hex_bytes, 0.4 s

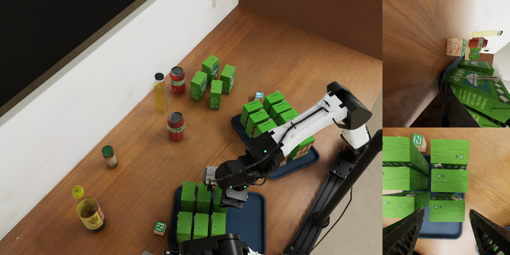R 95 980 456, -38 92 6, 9 -3 100, 79. L -42 1082 326, 6 46 89, 5 -89 45, 0. Camera 1101, 0 82 58, 100 0 0

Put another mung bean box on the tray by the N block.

84BB2A6B87CD80283534C80080B7F9800800800FFF
